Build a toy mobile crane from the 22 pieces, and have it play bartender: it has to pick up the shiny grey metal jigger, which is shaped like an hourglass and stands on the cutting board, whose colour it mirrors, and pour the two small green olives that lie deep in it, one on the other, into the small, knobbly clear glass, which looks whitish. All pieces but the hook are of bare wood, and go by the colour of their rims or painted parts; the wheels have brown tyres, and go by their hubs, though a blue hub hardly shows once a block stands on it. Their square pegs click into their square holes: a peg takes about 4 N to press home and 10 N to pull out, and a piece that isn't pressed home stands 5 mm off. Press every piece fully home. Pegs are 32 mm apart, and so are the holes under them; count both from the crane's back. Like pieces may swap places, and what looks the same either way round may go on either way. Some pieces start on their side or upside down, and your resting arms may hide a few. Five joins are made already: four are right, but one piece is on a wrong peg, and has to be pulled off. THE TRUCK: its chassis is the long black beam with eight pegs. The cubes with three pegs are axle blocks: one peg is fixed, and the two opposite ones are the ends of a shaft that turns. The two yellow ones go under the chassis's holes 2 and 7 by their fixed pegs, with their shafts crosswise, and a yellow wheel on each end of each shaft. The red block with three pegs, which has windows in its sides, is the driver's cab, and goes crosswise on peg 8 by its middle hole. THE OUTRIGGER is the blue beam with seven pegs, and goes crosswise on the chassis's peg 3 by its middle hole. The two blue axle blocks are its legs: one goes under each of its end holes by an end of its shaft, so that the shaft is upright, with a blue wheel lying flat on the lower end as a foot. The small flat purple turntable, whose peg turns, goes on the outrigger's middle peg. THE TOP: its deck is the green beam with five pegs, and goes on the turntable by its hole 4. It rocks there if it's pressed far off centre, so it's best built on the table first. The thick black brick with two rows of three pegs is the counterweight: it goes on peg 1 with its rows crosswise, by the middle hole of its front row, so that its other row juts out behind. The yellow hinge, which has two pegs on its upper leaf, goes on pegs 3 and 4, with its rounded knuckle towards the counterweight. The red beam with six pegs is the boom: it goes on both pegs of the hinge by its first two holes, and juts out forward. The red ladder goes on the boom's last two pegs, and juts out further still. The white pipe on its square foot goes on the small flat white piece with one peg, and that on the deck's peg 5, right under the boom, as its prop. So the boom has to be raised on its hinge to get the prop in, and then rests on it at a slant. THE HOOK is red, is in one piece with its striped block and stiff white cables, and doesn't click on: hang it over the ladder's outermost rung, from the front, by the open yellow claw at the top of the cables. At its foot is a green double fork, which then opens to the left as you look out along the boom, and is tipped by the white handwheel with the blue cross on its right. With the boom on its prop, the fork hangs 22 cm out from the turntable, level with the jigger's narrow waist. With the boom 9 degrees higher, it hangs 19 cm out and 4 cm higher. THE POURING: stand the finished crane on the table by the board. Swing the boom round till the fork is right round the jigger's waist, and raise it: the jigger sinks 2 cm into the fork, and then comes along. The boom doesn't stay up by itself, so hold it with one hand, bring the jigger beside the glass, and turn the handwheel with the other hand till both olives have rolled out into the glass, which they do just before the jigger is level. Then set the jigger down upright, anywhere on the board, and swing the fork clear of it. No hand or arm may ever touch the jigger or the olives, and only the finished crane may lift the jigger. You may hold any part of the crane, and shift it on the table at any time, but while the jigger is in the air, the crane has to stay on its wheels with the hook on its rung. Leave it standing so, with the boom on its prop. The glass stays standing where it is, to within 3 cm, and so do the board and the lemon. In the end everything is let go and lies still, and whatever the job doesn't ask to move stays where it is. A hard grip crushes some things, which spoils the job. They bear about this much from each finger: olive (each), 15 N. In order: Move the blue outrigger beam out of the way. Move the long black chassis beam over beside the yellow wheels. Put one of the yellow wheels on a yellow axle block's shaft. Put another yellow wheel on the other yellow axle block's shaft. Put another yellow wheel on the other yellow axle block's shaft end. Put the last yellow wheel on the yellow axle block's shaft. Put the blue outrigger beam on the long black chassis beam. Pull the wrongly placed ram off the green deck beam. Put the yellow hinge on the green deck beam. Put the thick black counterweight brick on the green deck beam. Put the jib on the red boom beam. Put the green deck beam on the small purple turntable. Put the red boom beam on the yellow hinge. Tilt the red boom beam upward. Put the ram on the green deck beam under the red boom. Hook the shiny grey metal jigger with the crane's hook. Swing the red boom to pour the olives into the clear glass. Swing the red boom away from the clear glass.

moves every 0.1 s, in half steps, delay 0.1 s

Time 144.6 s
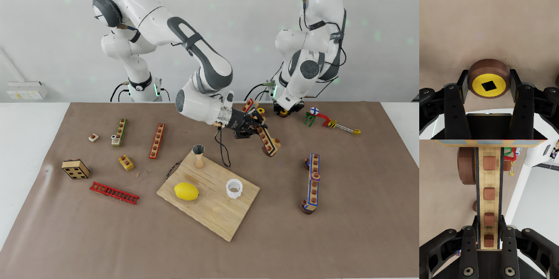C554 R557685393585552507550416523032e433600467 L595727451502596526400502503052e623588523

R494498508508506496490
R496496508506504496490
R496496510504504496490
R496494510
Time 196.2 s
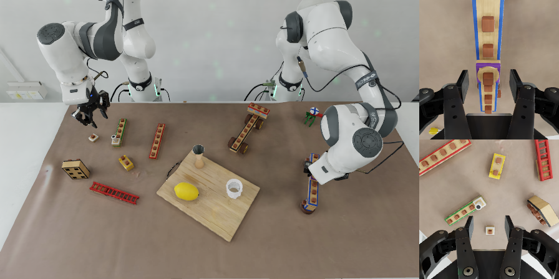C554 R404675393500600502445502417050e420586510 L603704353508597525404500530053e597613453

hold
R502498504
R504498504
R504498504
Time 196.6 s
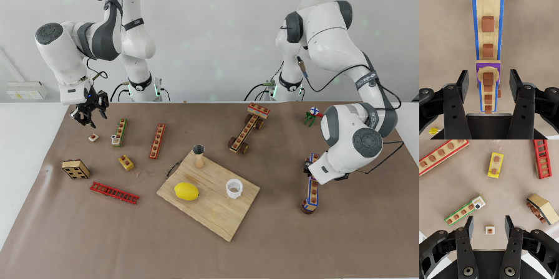C554 R404675393500600502444502417050e420586511 L603704353508597525404500530053e597613453

R502498504
R500498504
R500498504
R500496504
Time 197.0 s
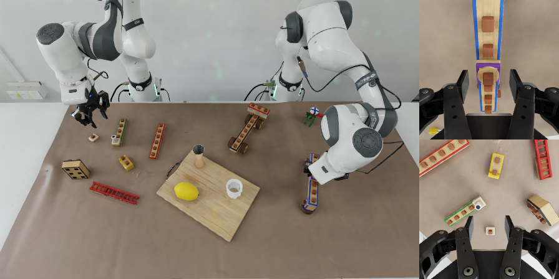C554 R404675393500600501444501417050e420586511 L603704353508597525404500530053e597613453

R500496504
R500496504
R500498502
hold
hold
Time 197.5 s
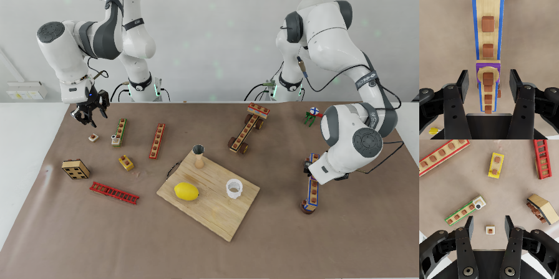C554 R404675394500600501444501417050e420586512 L603704353508597525404500530053e597613453

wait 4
L500508504
L502516506
L502520506
L502520504
L500520500
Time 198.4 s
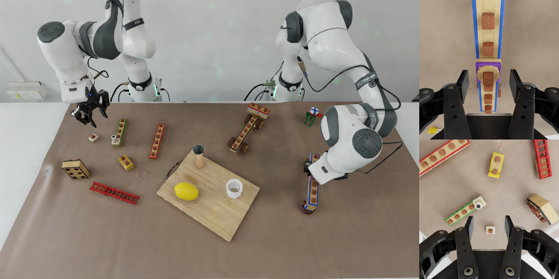C554 R404675394500600501444501417050e420586512 L603706355508596526404500529053e597613453

L498522498
L498524498
L496520498
L496516498
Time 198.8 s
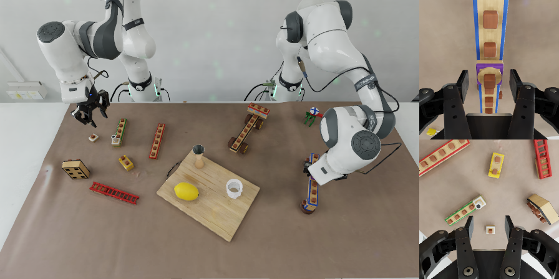C554 R404675394500600501444501417050e420586512 L604708356508596526404500529053e597613453

L494510496
L494506494
L494506494
L494506494
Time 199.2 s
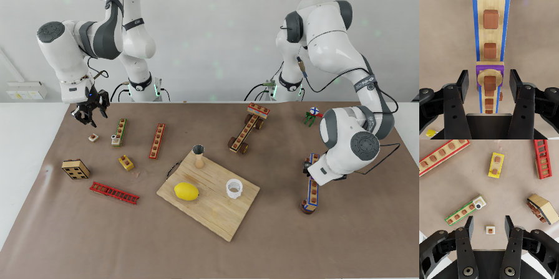C554 R404675394500600501444501417050e420586512 L604709355508596526404500529053e597613453

L494504496
L496502498498502500460
L498500500500502500460
L500500500500502500460
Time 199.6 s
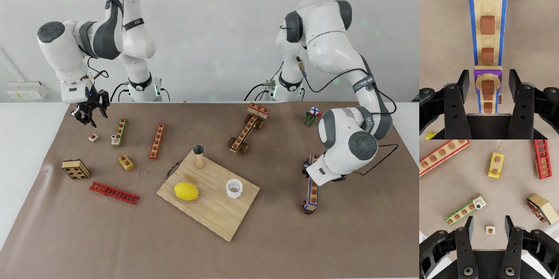C554 R404675394500600501444501417050e420586512 L603710355508597525404500529036e597613453

L502500500500500500464
L502500500500500500469
L502500500500500500469
L502500500500500500469
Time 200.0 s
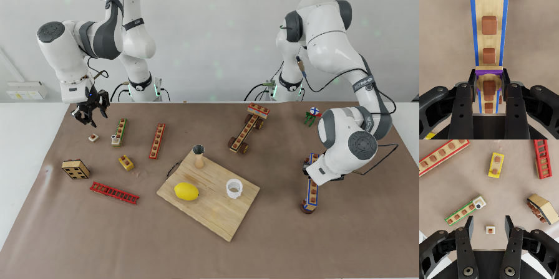C554 R404675394500600501444501417050e420586512 L603709355508597525404500530031e597612454

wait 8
L502484500
L500468500
L494436506500496500490
L486406514500492500490
L464376532498478498490
L444356546496464496490
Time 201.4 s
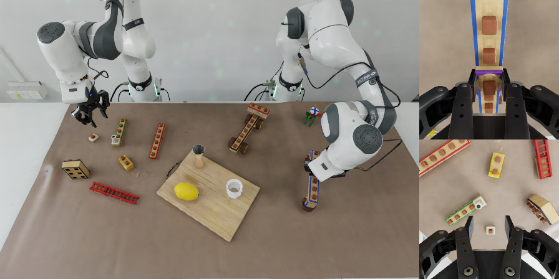C554 R404675394500600501444501417050e420586511 L601701356505597524404498527031e598608458

L413374571496446494490
L393402595496432492490
L379444615498422492490
L373472627498418494490
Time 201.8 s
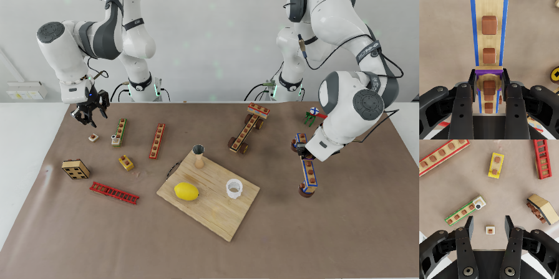C554 R404675394500600501444501417050e420586511 L585683367498597522400499497031e600600469

L375490627498416494490
L377496627500414496490
L377500627500414498490
L375502623502414498490
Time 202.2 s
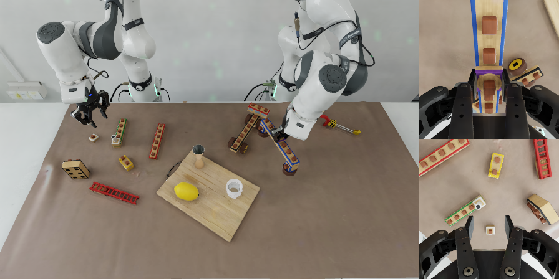C554 R404675394500600501444501417050e420586511 L563684385490597520411500455031e604592483

L383518613502418500490
L391532603504424500490
L417554579504438502490
L436570560504450504490
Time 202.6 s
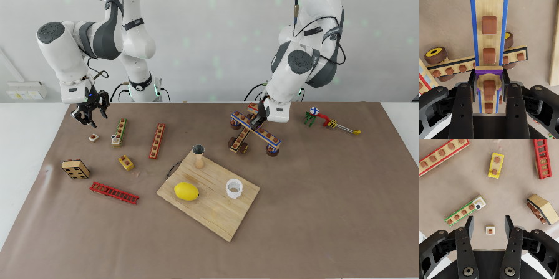C554 R404675394500600501444501417050e420586511 L545690401483597517433501426031e609589492

L458570534502464504490
L472564518502474502490
L480546504500482500490
L482532494500486500490
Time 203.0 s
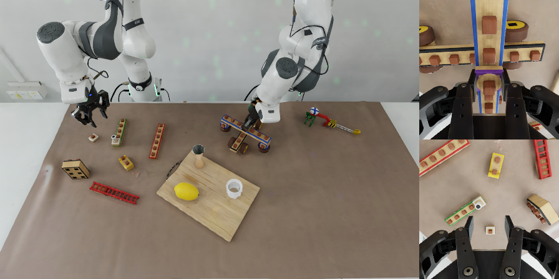C554 R404675394500600501444501417050e420586511 L542702408480597516442501418031e610589494

L482516486500490500490
L482506482500492500490
L482500480500492498490
L480498480500492498490
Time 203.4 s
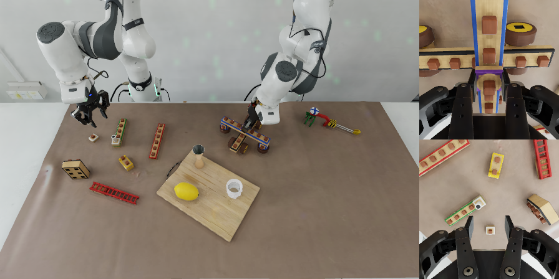C554 R404675394500600501444501417050e420586511 L542704409479597515444501417031e609589494

L480498480500492498490
L482498480500492498490
L482496480
L486496482
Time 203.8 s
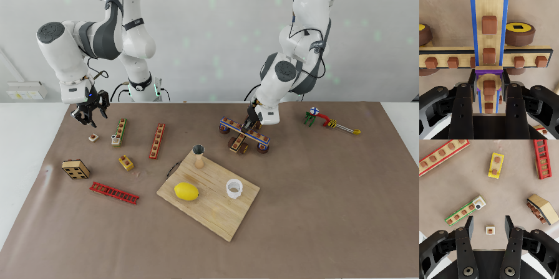C554 R404675394500600501444501417050e420586511 L541704408479597515446501416031e609589493

L490498488
L494500494
hold
L502498504
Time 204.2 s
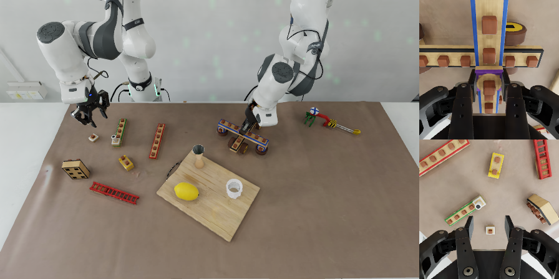C554 R404675394500600501444501417050e420586511 L539704405479597514447501415031e607590492

L504496506
L504496506
L504496504
L504494504
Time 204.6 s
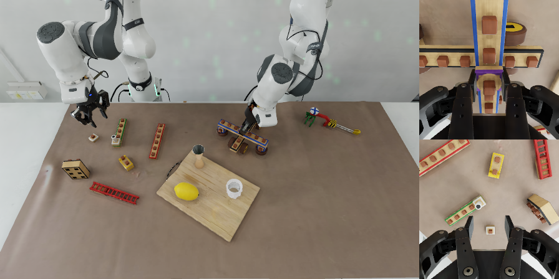C554 R404675394500600501444501417050e420586511 L539704406480597515447502415031e606590492

L504494502
L504496502
L504496502
L504496502
L504496502
L504496502
L504496502
L504496502
L504498502
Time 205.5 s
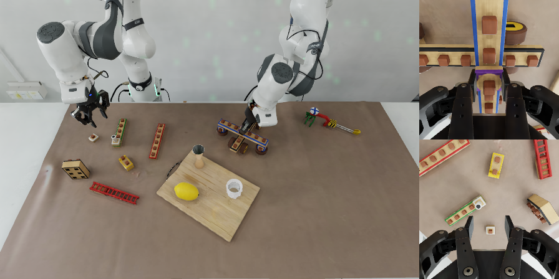C554 R404675394500600501444501417050e420586511 L539704406479597515447502415031e607590492

L504500502
L502502502
L502504502
L502504504
L502504504
hold
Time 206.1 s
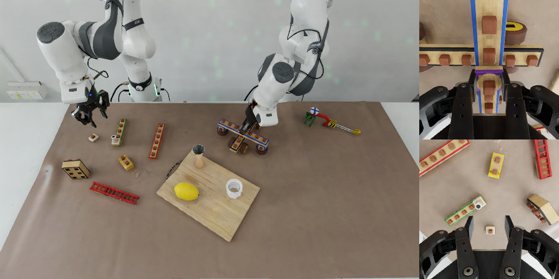C554 R404675394500600501444501417050e420586511 L540704406479597515447502415031e607590492

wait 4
L498502498
L498504498
L498506498
L498508496498502502490
L498508496
L498508496
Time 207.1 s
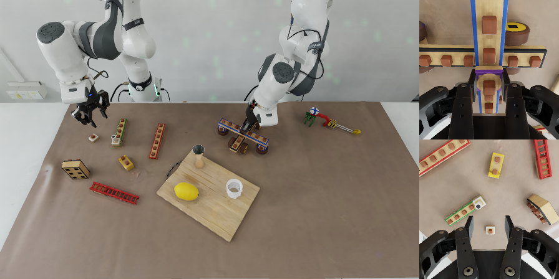C554 R404675394500600501444501417050e420586511 L540704406479597515447502415031e607589492

L496508496
L496508496
L496506496
L496506496
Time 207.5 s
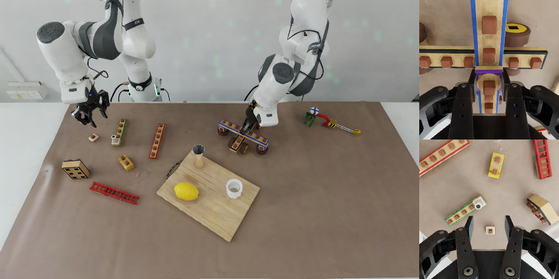C554 R404675394500600501444501417050e420586511 L540705407479597515447502415031e607589492

L494506494
L494506494
L494506496
L496508496
L498508496
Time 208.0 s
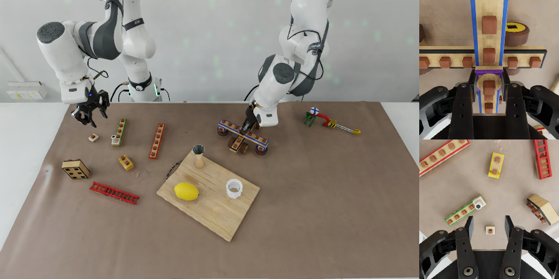C554 R404675394500600501444501417050e420586511 L540705406478597515446501416031e607589492

L498506496
L498506496
L498506496
L498506496
L498506496
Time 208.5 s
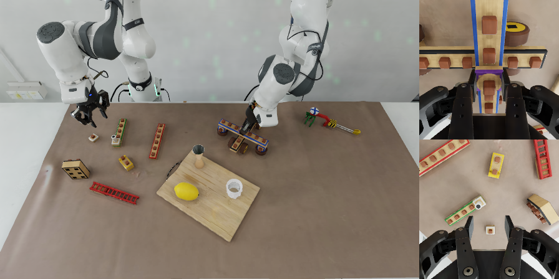C554 R404675394500600501444501417050e420586511 L540705406478597515446501416031e607590492

L498504496
L498502496
hold
hold
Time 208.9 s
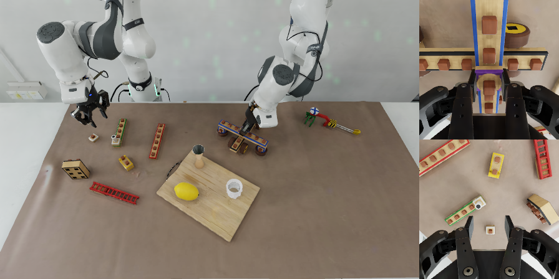C554 R404675394500600501444501417050e420586511 L540706406479597515446501416031e606590491

hold
L498502498
hold
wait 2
L500500500
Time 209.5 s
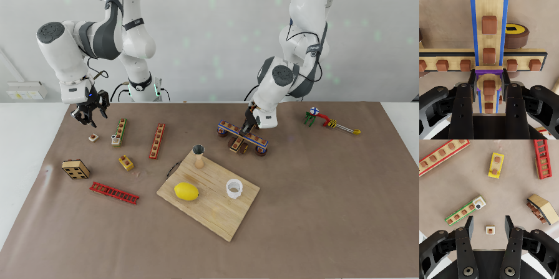C554 R404675394500600501444501417050e420586511 L539707406479597515446501416031e606590491

L500502500
hold
L500504500
L500506500
L500504500
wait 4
L502508504
L506514506502500498490
L508524508
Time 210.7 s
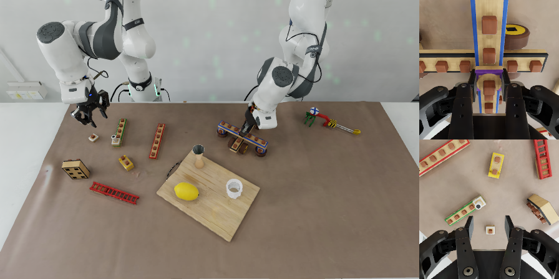C554 R404675394500600501444501417050e420586511 L539707406479597515446501416031e605590491

L510530510502500496490
L512538512
L514544514504500494490
L514542514504500494490
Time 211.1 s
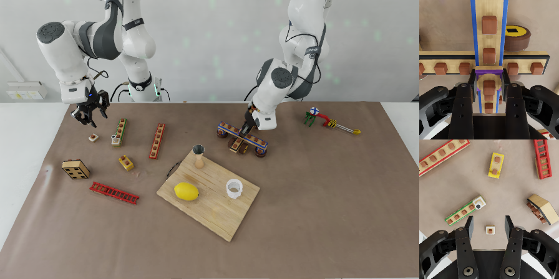C554 R404675394500600501444501417050e420586511 L539709406479597515446501416031e605590490

L516538516504500494490
L516538516504500494490
L516538516504500494490
L516538516504500494490
L512528512502500496490
L508518510
L506512508502500498490
L504504504500500500490
L504504504
L504504504
L504504506
L504504506
L504504506
L504504506
L504504506
L504504506
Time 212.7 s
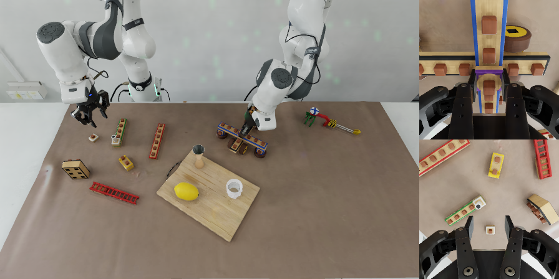C554 R404675394500600501444501417050e420586511 L539709405479597514446501416031e605590490

L504504506
L504504506
L504504506
R500510502502508500500 L502502504
R500518502506514500500 L500500500
R500538504514528500500 L500500500500500500518
R500556504520540502500 L500500500500500500518
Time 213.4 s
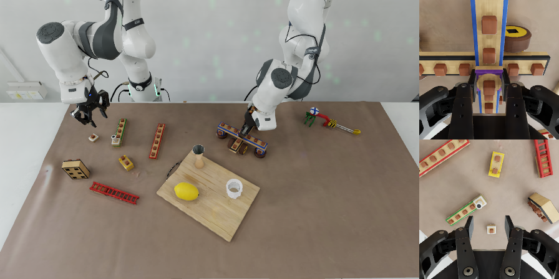C554 R404676395500600503440503420050e419586510 L539709405479597514446501416031e605590490

R498580502528556504500 L504486498500500500518
R496596498534566508500 L506470496500500500512
R492606496540572514500 L508438490
R488612492542574520500 L512410488
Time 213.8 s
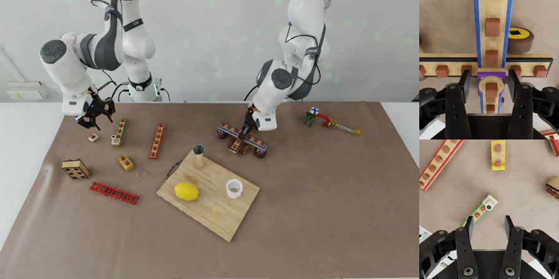C554 R405687398502598518418512444050e417587501 L540709405479597515446501416049e605590491

R488610492542572522500 L512394488
R488606490540568524500 L516390490
R488596492536560526500 L514406494
R488588494532552526500 L512424496
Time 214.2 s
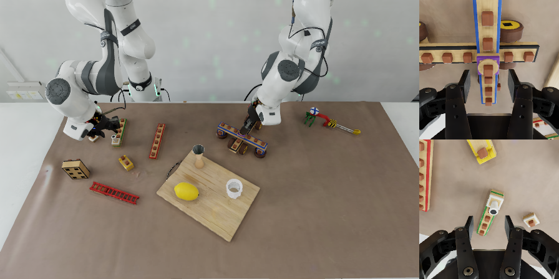C554 R404702399503593537403512480050e410590485 L540697404476596515445499417049e609589493

R490580498524538524500 L510448496500496494500
R492574504520528522500 L510466496500496492500
R494560508512516518500 L510474496500496492500
R496548510508508514500 L510476496500496492500
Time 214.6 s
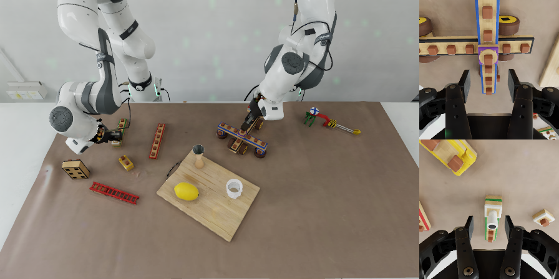C554 R404713401505589546400506499050e406594475 L540693404476596515445499416049e611589494

R494530504504502512500 L510476496498496492500
R494520500500500510500 L510476494498496492500
R492516498500498510500 L506478496
R492516498500498510500 L504482500
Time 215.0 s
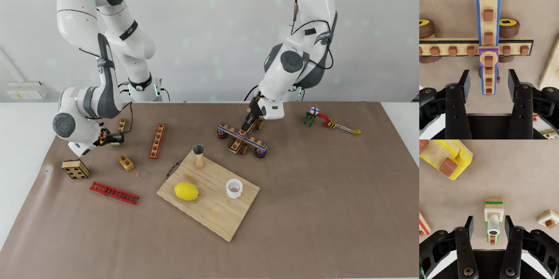C554 R404715401505588547400505501050e405595473 L541692404478597514446500416049e611589495

R492516498500498510500 L502490502
R492516498500498510500
R496516498500498508500
R496516498 L500504502
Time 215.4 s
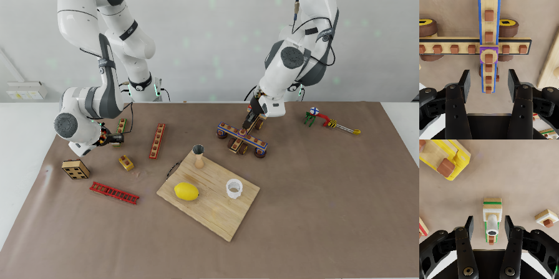C554 R403715401502588548400502500050e405595473 L542690404479597514447500415049e612588495

R496512500 L500504502
R496506500 L500504502
L500504502
L500504502
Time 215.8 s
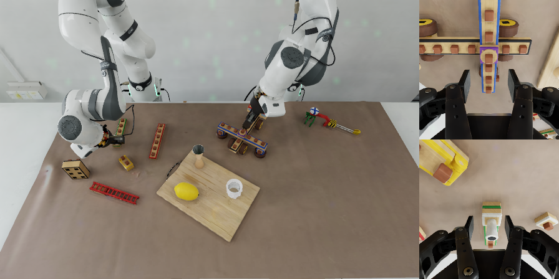C554 R403717401501588548400501500050e405595472 L542690404479597514447500415049e612588495

L500504502
L500504502
hold
hold
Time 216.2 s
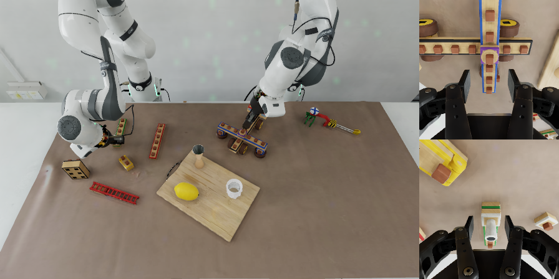C554 R403717401501588548400501500050e405595472 L542690404479597514447501415049e612588495

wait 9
R500504504
R500512508
R500516512
R500518514
R500520516
R500522516
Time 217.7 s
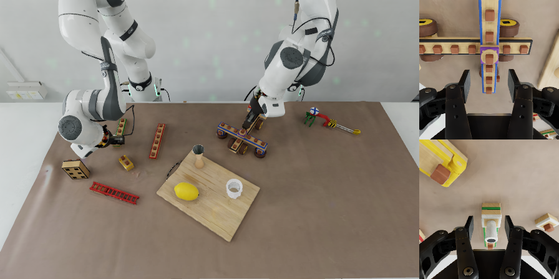C554 R403719402501588547400501500050e405595472 L542690404479597514447501416049e612588495

R498524516
R498520514
R498516512
R496512508
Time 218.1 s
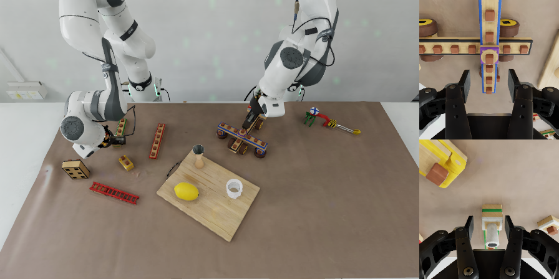C554 R403720403501588547400501499050e405595472 L542690404479597514447501416049e612588495

R496508506
R496508506
R496508506
R496508506
R496506504500500500460
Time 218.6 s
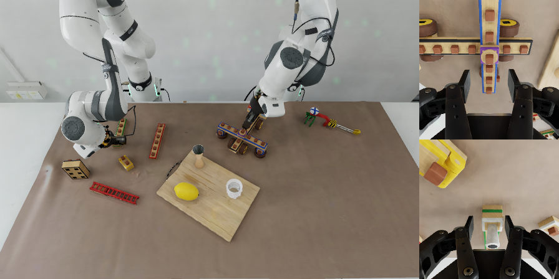C554 R403721404501588547400501499050e405595472 L542690404479597514447501416049e612588495

R496504502500500500460
R496500500500502500460
R498500500500502500466
R498500500500502500469
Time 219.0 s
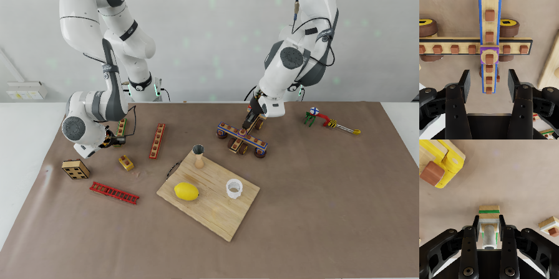C554 R403722404500588547400501499031e405595472 L542690404479597514447501416049e612588495

R498500500500502500469
R498500500500502500469
hold
hold
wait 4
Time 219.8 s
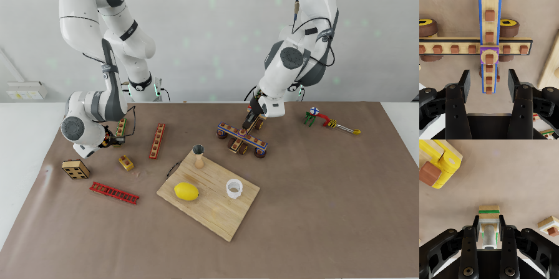C554 R402722404501588547400501500031e405595472 L542690404479597514447501415049e612588495

hold
R504500500
R504500500
R504500500
R504500500
R504500500
R504500500
R504500500
R504500500
R504500500
R504500500
R504500500
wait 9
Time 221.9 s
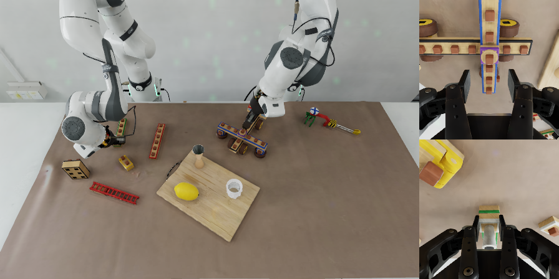C554 R403722404500588547400501500031e406595473 L542690404479597514447501415049e612588495

R498484500
R498468500
R516440502500504500490
R536412506500508500490
R584412515500514500490
R626422523498520502490
R658446531498526502490
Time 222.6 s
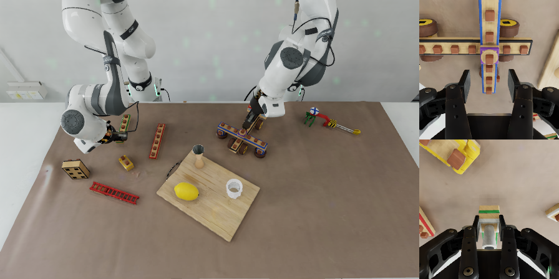C554 R413712404505588547400501507031e409593477 L542690404479597514447501415049e612588495

R670468541500528502490
R670482545500528502490
R666490543500530500490
R660496537500530500490
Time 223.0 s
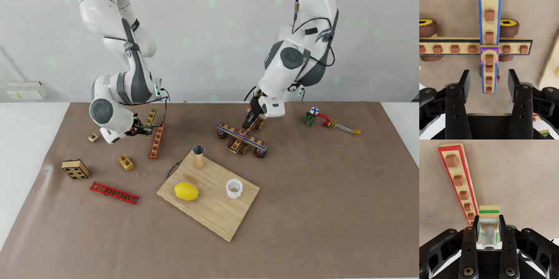C554 R442709410511588546402501522031e415591481 L542690404479597514446501416049e612588495

R656500533500530500490
R638508527500528500490
R626518523500524500490
R592536517500518498490
